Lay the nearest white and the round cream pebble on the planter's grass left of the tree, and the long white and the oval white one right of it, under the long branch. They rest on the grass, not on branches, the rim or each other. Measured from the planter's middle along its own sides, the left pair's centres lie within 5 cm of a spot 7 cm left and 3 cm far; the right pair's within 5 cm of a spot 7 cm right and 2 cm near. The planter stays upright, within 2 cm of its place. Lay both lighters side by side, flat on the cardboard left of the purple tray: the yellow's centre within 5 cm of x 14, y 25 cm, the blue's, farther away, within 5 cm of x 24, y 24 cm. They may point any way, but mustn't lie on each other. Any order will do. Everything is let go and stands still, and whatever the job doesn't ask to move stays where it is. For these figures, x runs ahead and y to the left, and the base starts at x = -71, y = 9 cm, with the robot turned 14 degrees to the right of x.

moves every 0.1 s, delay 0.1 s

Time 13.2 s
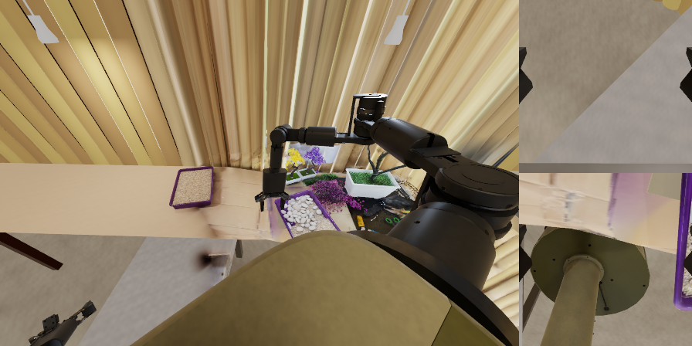C542 R512664369500598478598504517079e578561372 L331695284455568557580502560077e408637174 E466541

R530505492505495494500e503470501
R534505494504496493500e503470500
R537504495504498493500e503471499
R538502497504499494500e504472498
R537501498503500494500e504474498
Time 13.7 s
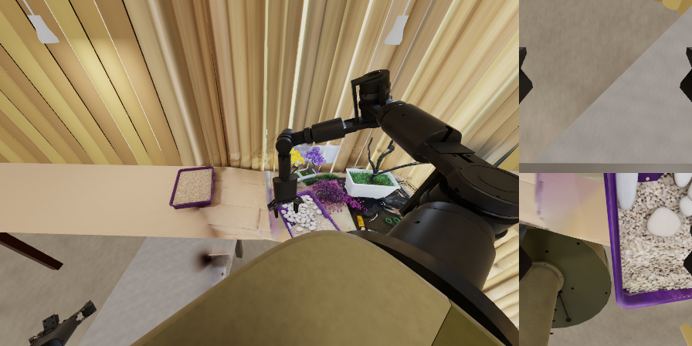C542 R530666366512598487597491523079e579547372 L331695284455568557580502560077e408637174 E466541

R535500499503501494500e502478497
R532499499502501495500e503481497
R526499500502501496500e502484497
R519499500501501497500e501488498
R511499500e501493499
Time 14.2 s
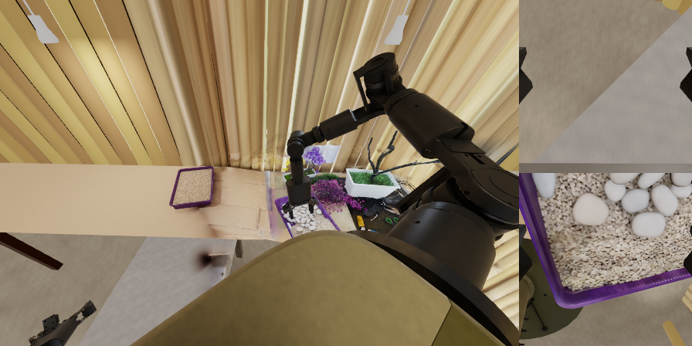C542 R546666366521597490596482520079e581537371 L331695284455568557580502560077e408637174 E466541

R504499500e501498499
hold
hold
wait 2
R505504499500500500464
R509508498500500500464
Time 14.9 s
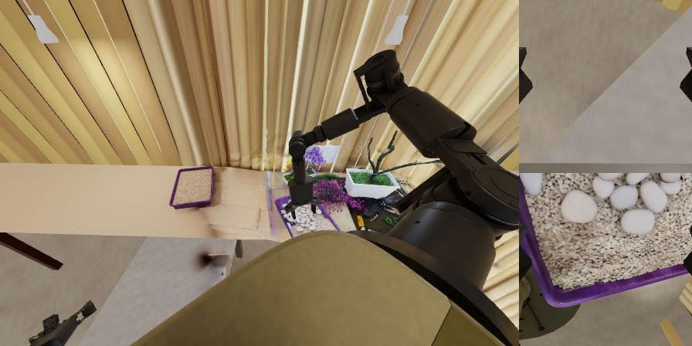C542 R547666366521597490596482520071e581536371 L331695284455568557580502560077e408637174 E466541

R508507498500501500472
R509507498500501500492
R510508498501500500507
R509508497
R507507498
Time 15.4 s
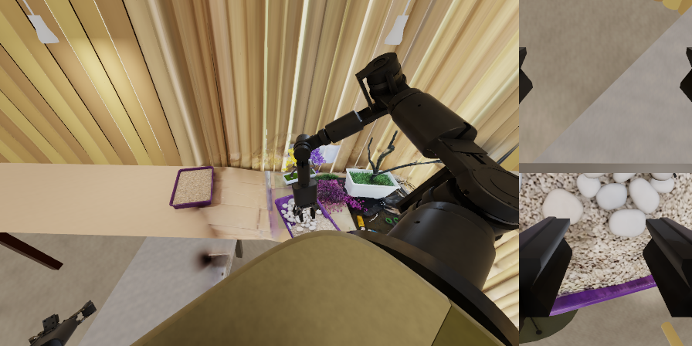C542 R551670365520597491596482520041e584537371 L331695284455568557580502560077e408637174 E466541

R507507498
R507507498
R506506498
R505505499500501500500
R504505499
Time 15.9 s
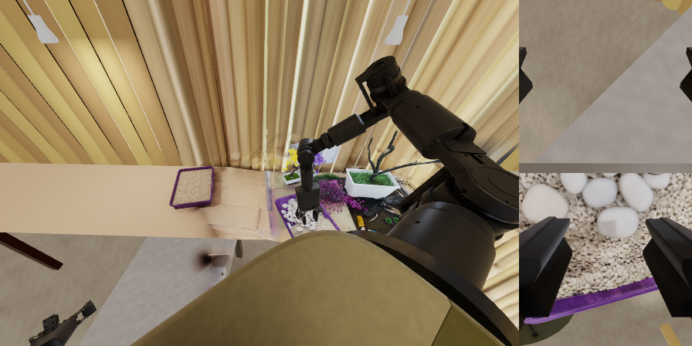C542 R554673364520597491596482519041e585539371 L331695284455568557580502560077e408637174 E466541

R503505499
R503505499
R503504499
R503504499
R502504500
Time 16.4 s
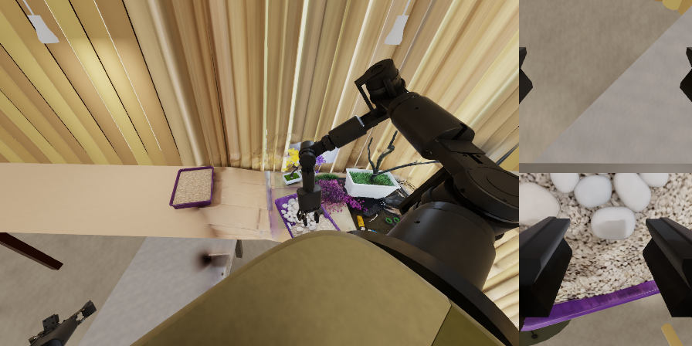C542 R556676364520597491596482519041e586540371 L331695284455568557580502560077e408637174 E466541

R502503500
R502503499
R501503499
R501504500
R501504500
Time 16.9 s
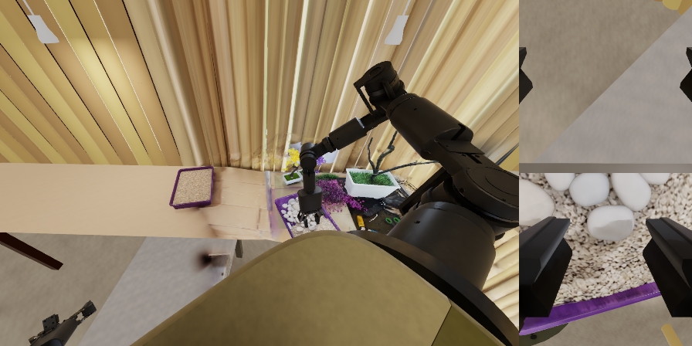C542 R557678363520597490596482519041e586541371 L331695284455568557580502560077e408637174 E466541

R501503499
R501503500
R501504500
R501504500
R501502500
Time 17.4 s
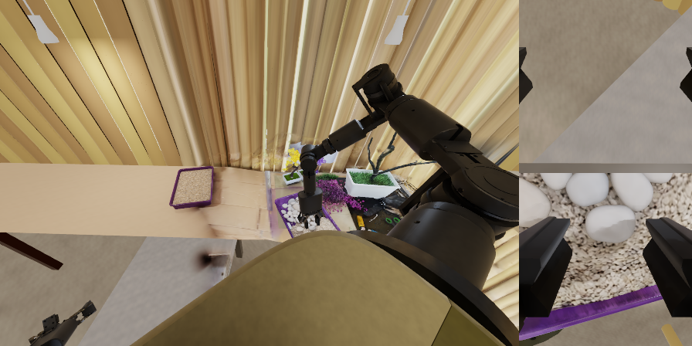C542 R557679363520597490596482519041e586542372 L331695284455568557580502560077e408637174 E466541

R501501500
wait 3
R500501500500500500505
R500503500500500500505
R500504500
R501503500
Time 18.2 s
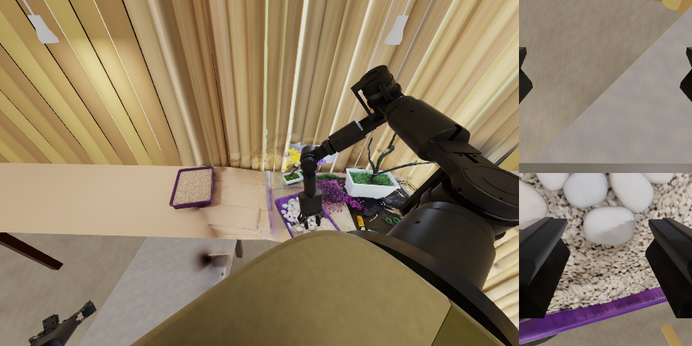C542 R558681363520597490596482519045e586543372 L331695284455568557580502560077e408637174 E466541

R501503500
R501504500
R501504500
R501503500
R501503500
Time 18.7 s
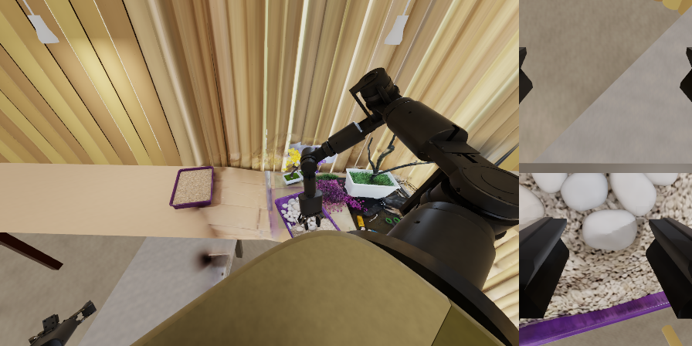C542 R558682363520597490596482519045e585544372 L331695284455568557580502560077e408637174 E466541

R500504500
R500504500
R501503500
R501503500
R501503500
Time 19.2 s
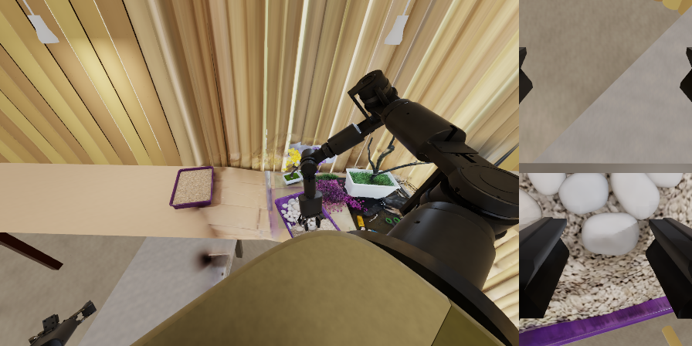C542 R558684363520597490596482519045e585545372 L331695284455568557580502560077e408637174 E466541

R501503499
R501503499
R500503500
R500503500
R500502500
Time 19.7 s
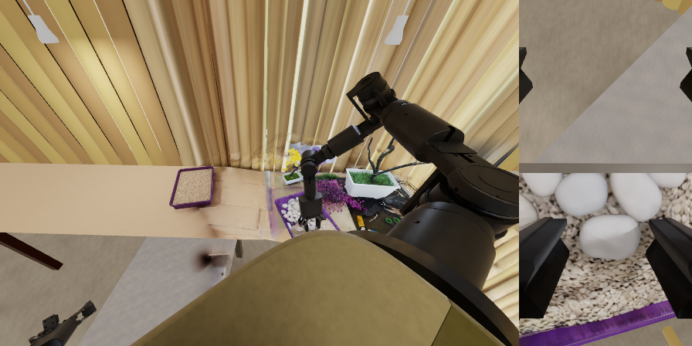C542 R559685362520597490596482519045e585546372 L331695284455568557580502560077e408637174 E466541

R501502500
R501502500
R500502499
R500502499
R500500500
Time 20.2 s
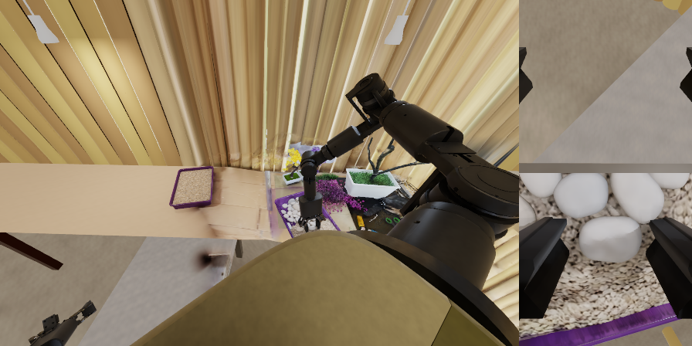C542 R559686362520597490596482519045e585547372 L331695284455568557580502560077e408637174 E466541

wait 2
R500499500
R500498500
hold
R500498500500500500495
R500497500500500500495
R500498500500500500495
R500499500500500500492
R500499500500500500492
R500500500500500500492
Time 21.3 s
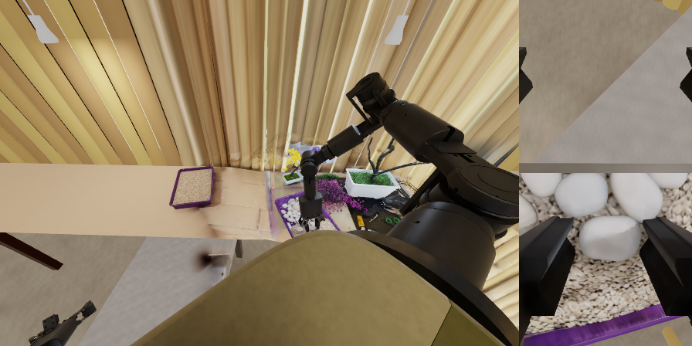C542 R559685362520597491596482519031e585546372 L331695283455568557580502560077e408637174 E466541

R500500500500500500492
R500500500500500500492
R500500500500500500492
R500500500500500500492
R500500500500500500495
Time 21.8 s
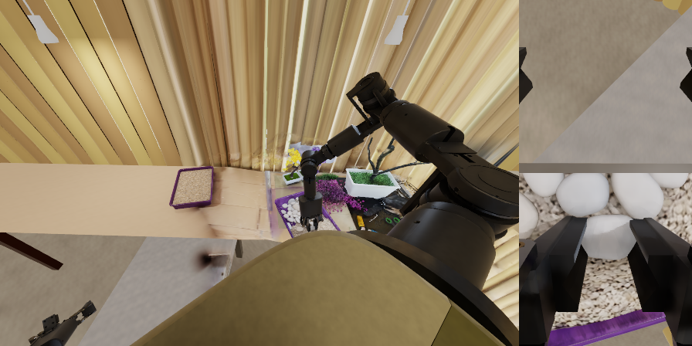C542 R559685362520597490597482519022e585546372 L331695283455568557580502560077e408637174 E466541

R500500500500500500495
R500496500500500500506
R500492500
R503473501
R506456501
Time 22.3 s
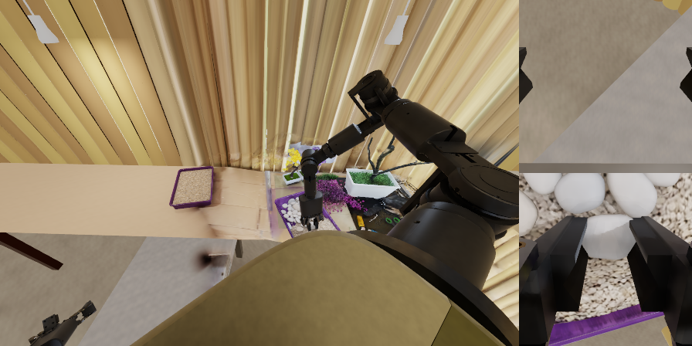C542 R559680362521597490596481519022e588542371 L331695283455568557580502560077e408637174 E466541

R510452501
R514453501
R519455501
R523456501
R514475500
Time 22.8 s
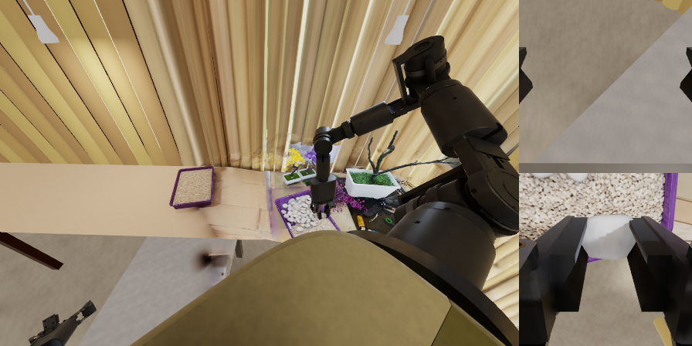C542 R569656363521597491596481519022e601529365 L331695284455568557580502560077e408637175 E466541

R503493500
hold
hold
hold
R503502503501498500500e499500500
R511507512503493498500e497498501
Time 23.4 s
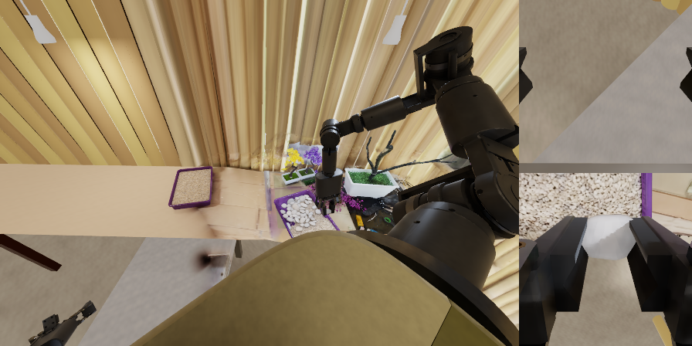C542 R570654363521597491596481520022e606526362 L331695283455568557580502560077e408637174 E466541

R522511525505485496500e495496501
R533514536507478495500e494494501
R541514545509472493500e493491500
R547510551508466490500e490490500
R549504554506460487500e489488500
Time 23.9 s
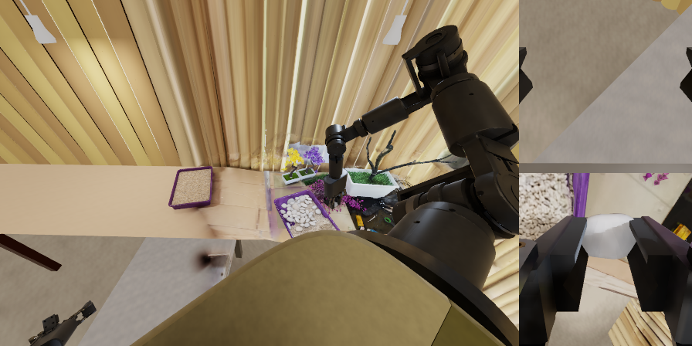C542 R588661383530594515576467557022e602523362 L331695283455568557580502560077e408637174 E466541

R549499555505456485500e488487500
R547493552502453483500e487486499
R544488546498451480500e486485499
R540485538495451479500e485485498
R537484529492453478500e485485498
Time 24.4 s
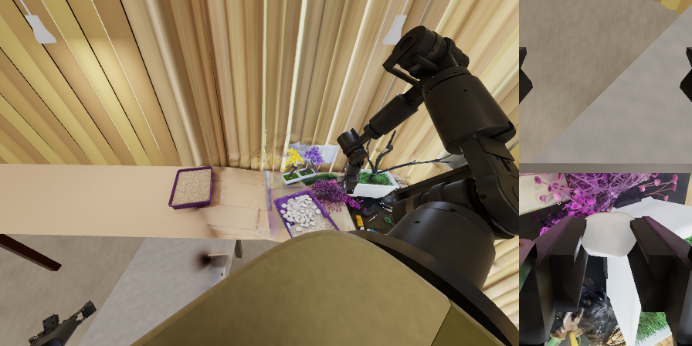C542 R611657409532583545492455589023e596516362 L331695283455568557580502560077e408637174 E466541

R534483520489457478500e486487498
R532484512488461479500e486488497
R529485506489467481500e488490498
R525486502490473484500e490492498
R518490499492481488500e492493498
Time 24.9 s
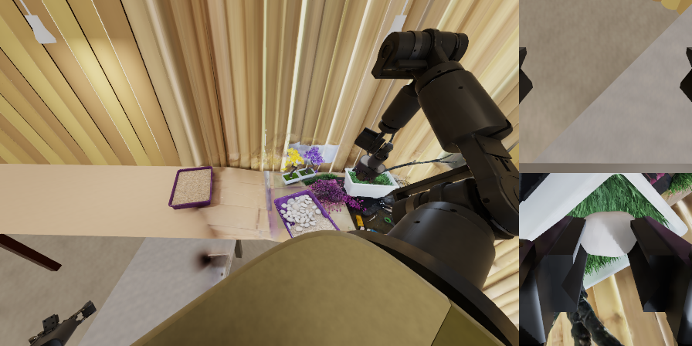C542 R627649415530581550425487565023e590510361 L331695283455568557580502560077e408637174 E466541

R511494499495489493500e495496499
R504498500498496498500e498498499
hold
hold
hold
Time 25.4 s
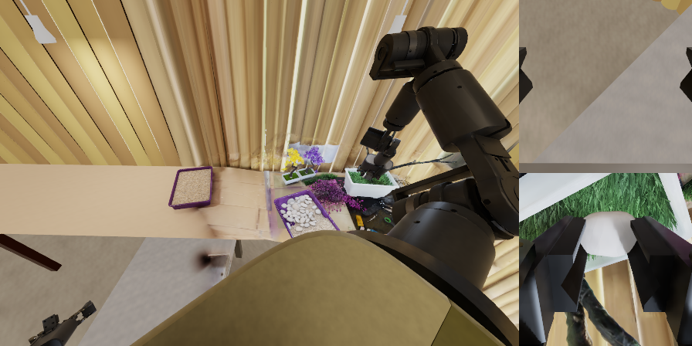C542 R630648415530582549419495558023e588509361 L331695283455568557580502560077e408637174 E466541

hold
R501503505
R502506510
R502508511500501500500
R502506508
R502506508
R502507510
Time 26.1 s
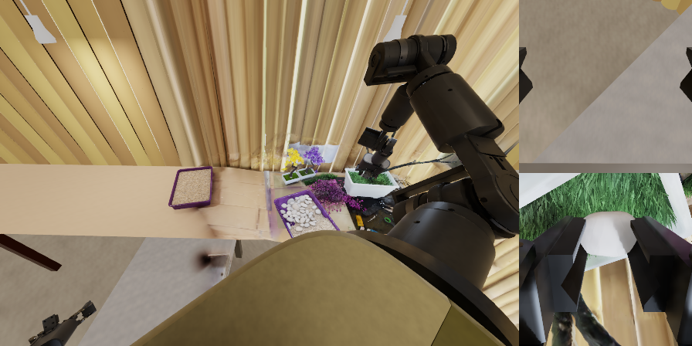C542 R631650420530582550419494558023e586513363 L331695283455568557580502560077e408637174 E466541

R503508511500501500500
R503506509
R502507509
R502508511500501500500
R503508511
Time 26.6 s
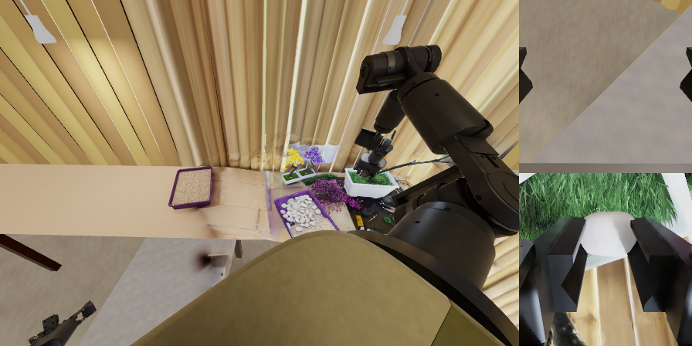C542 R632654425530582549420494559023e584517366 L331695283455568557580502560077e408637174 E466541

R503506508
R503508507
R503510509
R504510509499501500500
R503507506
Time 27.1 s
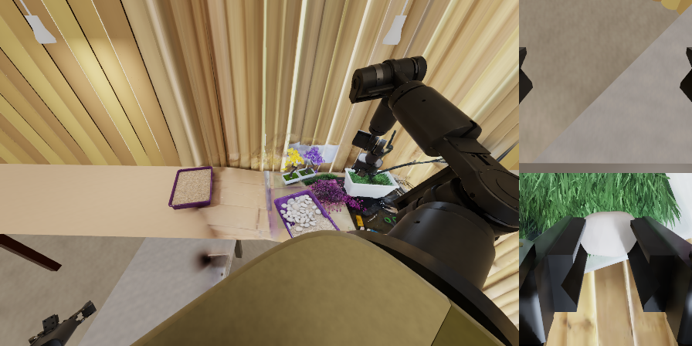C542 R633658430531582548420494560023e583523369 L331695283455568557580502560077e408637174 E466541

R503507505
R504510506
R504511507
R505512506
R505512506
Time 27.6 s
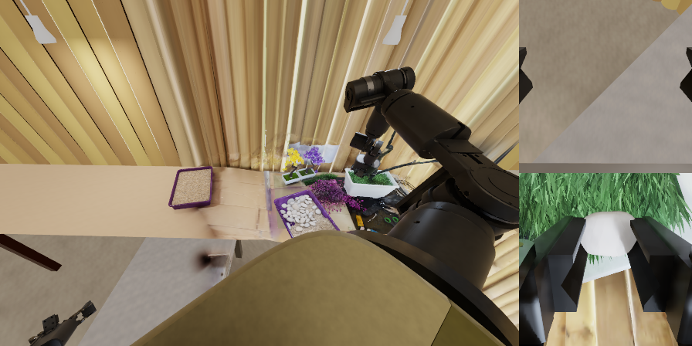C542 R635663434531582548420495560023e582529371 L331695283455568557580502560077e408637174 E466541

R504508504
R502505502
R501504501
R501503502
R502503502
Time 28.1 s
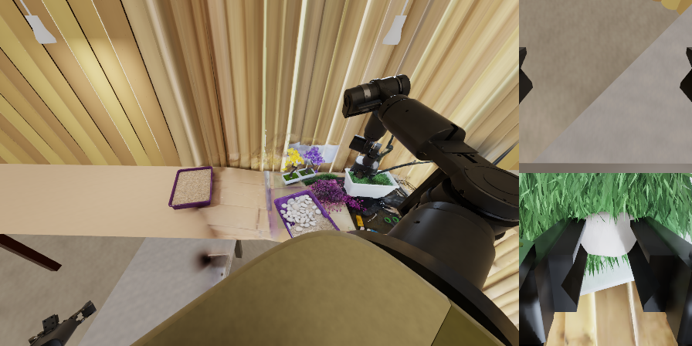C542 R636666436531582548420495560023e582533372 L331695283455568557580502560077e408637174 E466541

R501502501500500500516
R500501499500500500516
R500500500500500500513
hold
hold
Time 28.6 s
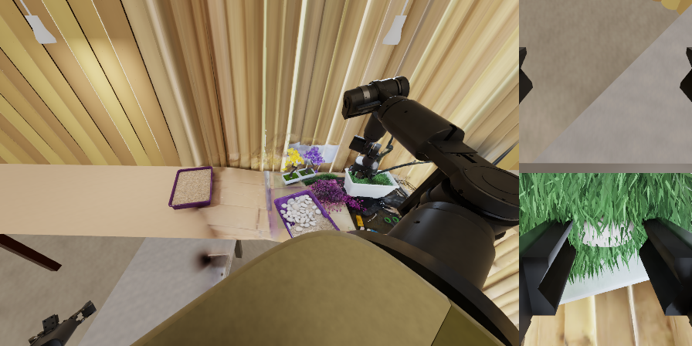C542 R636666436531582548420495560037e582533372 L331695283455568557580502560077e408637174 E466541

hold
hold
R499496498
R497492496
R492480487
R487469480
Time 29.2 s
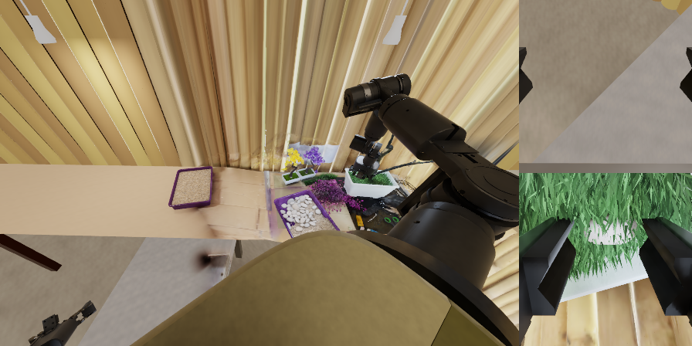C542 R635663432531582547421495561037e582528370 L331695283455568557580502560077e408637174 E466541

R486465473501500500506
R486466468501500500506
R491477477501500500505
R495487487
R497492489
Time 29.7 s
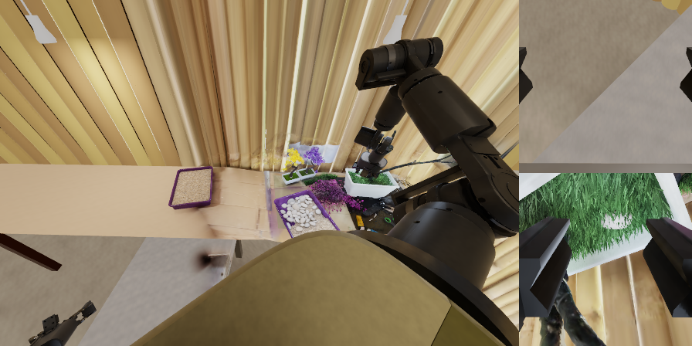C542 R630650419531582548421495561042e583512363 L331695283455568557580502560077e408637174 E466541

R497494490
R498495491
R498495492
R498495493
R499496494
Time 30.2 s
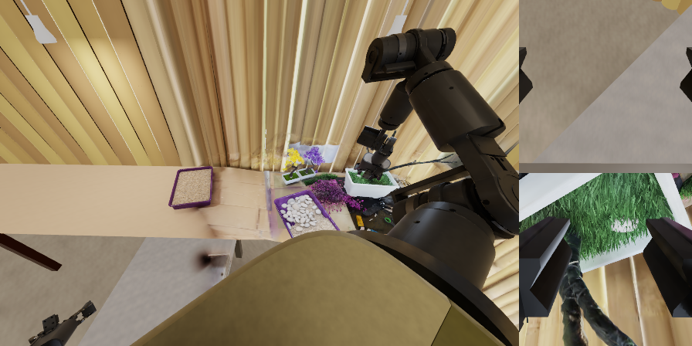C542 R629647415531582548421494561042e584509361 L331695283455568557580502560077e408637174 E466541

R499498494
R500498494
R499498494
R499498495
R499498496
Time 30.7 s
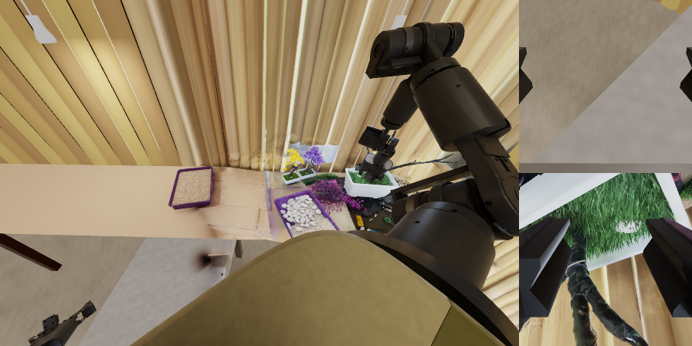C542 R629646412531582548421495561042e585507360 L331695283455568557580502560077e408637174 E466541

R500498496
R500499496
R500499497
R499499497
R499499497
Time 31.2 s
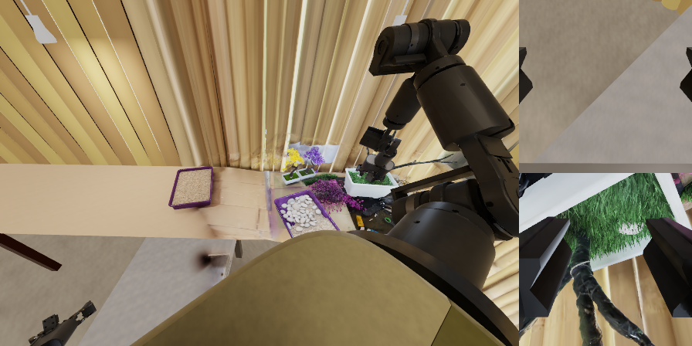C542 R629645410531582548421495561042e586506359 L331695283455568557580502560077e408637174 E466541

R500499497
R500498497
R499498497
R500499497
R500499497e507497496
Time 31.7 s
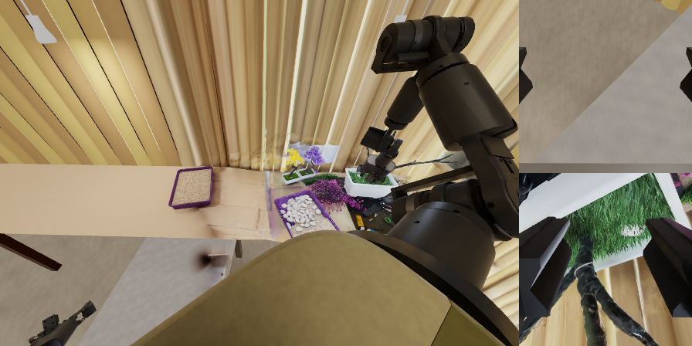C542 R628644408531582548421495560042e586505358 L331695283455568557580502560077e408637174 E466541

R499499496e507497496
R499499497
hold
hold
hold
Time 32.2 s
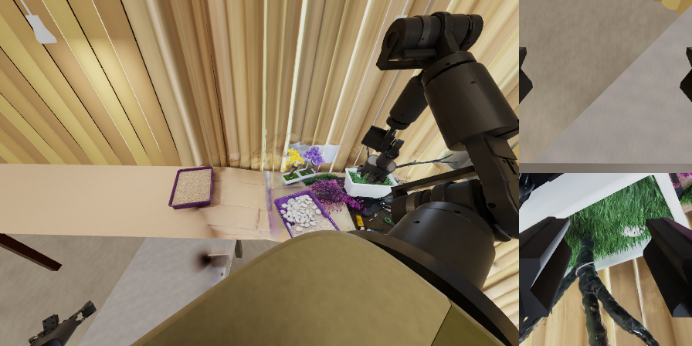C542 R628644407531582549420495560042e589504357 L331695283455568557580502560077e408637174 E466541

hold
R499503500499498500500e501501500
R496509499496494500500e505504502
R493517496493488500500e510507503
R491525493491482500500e516512504
R490532488488477499500e521515505
R490535484486473498500e524518504
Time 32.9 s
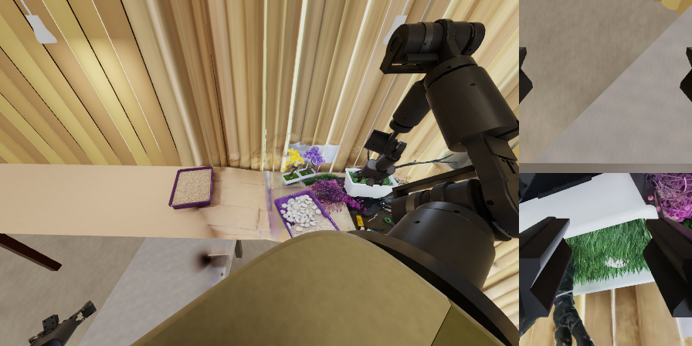C542 R624654404520588544407503537042e595509358 L331695283455568557580502560077e408637174 E466541

R491537478486471499500e527520503
R495537472486469499500e529521501
R501536467486466498500e531522499
R506534463486465498500e531522497
R512531460486466498500e530521495
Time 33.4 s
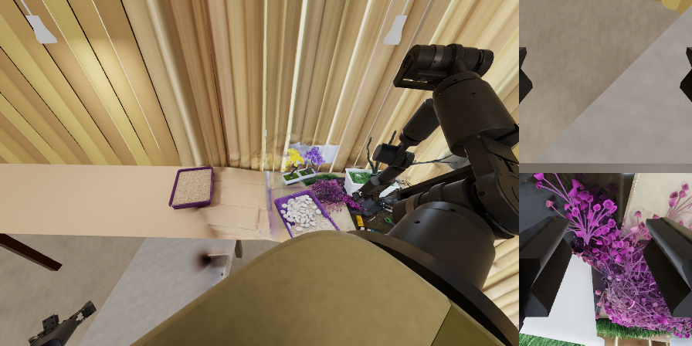C542 R623672389502596526404509474042e609519359 L331695283455568557580502560077e408637174 E466541

R517527458487467497500e528520493
R521523457489471498500e526518492
R524519459490472498500e526516489
R525515463491476498500e521514490
R522511469492480498500e516511492
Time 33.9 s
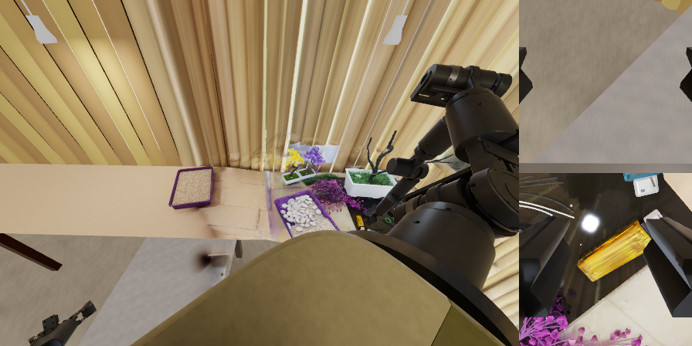C542 R634684369498600506433503426042e622527355 L331695283455568557580502560077e408637174 E466541

R518508476494487498500e512508493
R511504486497492499500e507504496
R504501494499497500500e503502498
hold
hold
